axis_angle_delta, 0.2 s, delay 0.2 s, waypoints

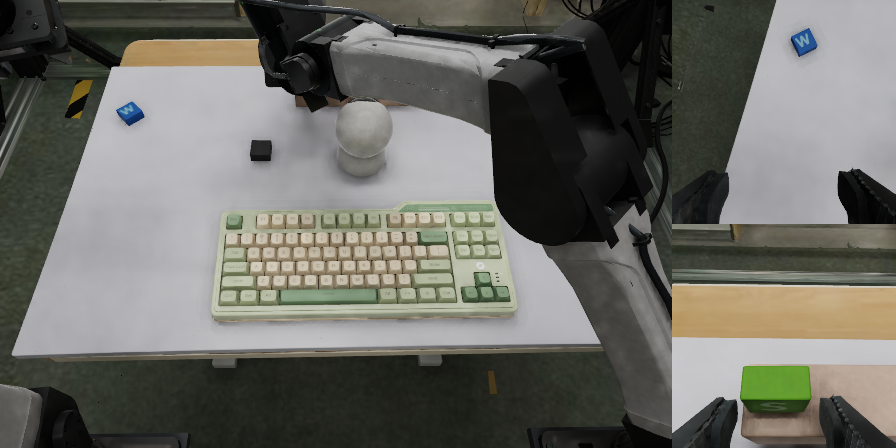R 532 65 102, 83 1 -55, 2 -100 0, 39. L 363 339 226, 43 11 -90, 29 -96 2, 51. Camera -47 36 550, 54 -2 -84, -2 -100 1

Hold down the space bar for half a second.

right position: -2.6 -0.1 6.3; rotation: 0.56 -0.80 -0.21 3.5; gripper: 3.8
left position: 4.4 0.1 -4.6; rotation: -0.13 0.28 0.95 11.8; gripper: 5.0
